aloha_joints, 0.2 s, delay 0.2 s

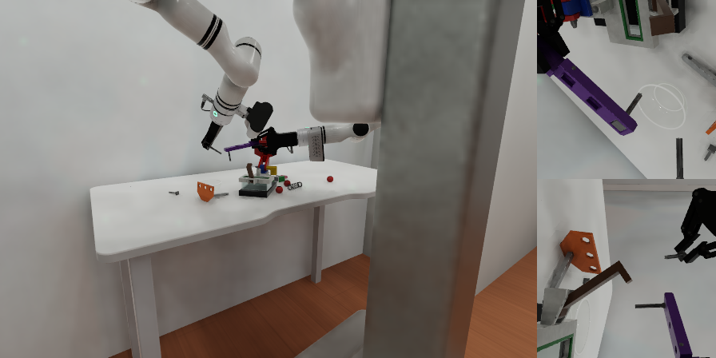R joints 5 115 -151 -72 34 -28 -111, 319 75 169, 66 74 -12, 2 14 99, 17. L joints -20 -71 -2 -126 42 73 197, 322 236 177, 80 -10 -59, -36 71 -61, 11. Camera -428 576 273, 78 -58 -24, -60 -80 0
[-0.352, -1.242, -0.026, -2.196, 0.736, 1.273, 3.445, 0.17, 0.085, 2.002, -2.637, -1.260, 0.597, -0.485, -1.942, 0.27]

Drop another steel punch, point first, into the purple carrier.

[-0.313, -1.343, 0.119, -2.146, 1.052, 1.457, 3.603, 0.00, 0.088, 2.000, -2.643, -1.260, 0.611, -0.487, -1.952, 0.04]
